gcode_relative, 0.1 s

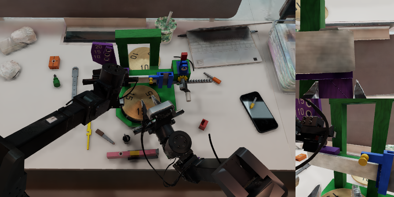R 384 26 169, 85 53 7, 53 -85 -4, 33. L 481 157 184, 86 13 -50, -16 99 0, 35. Camera 17 -5 862, 48 4 -88, 11 -99 1

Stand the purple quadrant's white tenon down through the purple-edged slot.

T1 G91 G1 X0.0 Y0.0 Z0.0 A0.0 B0.0 C0.0 S32.1
T2 G91 G1 X0.1 Y0.0 Z0.7 A0.0 B0.0 C0.0 S21.2
